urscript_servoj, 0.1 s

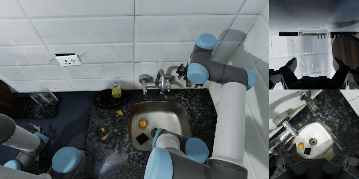R joints -205 -117 116 -90 -91 17, 332 -316 312, 1 -2 -100, -66 -75 1, 85. L joints -117 -73 153 -73 138 5, 199 591 77, 96 26 -8, -26 97 0, 80. Camera -137 -1 1042, 52 -3 -86, -6 -100 0
servoj([-3.5698, -2.0386, 2.0240, -1.5714, -1.5836, 0.2936]) # right
rq_move(0) # right
servoj([-2.0444, -1.2682, 2.6789, -1.2819, 2.4001, 0.0944]) # left
rq_move(16) # left

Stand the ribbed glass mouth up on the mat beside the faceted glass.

servoj([-2.0128, -1.3371, 2.6752, -1.2033, 2.4280, 0.1065]) # left
rq_move(15) # left
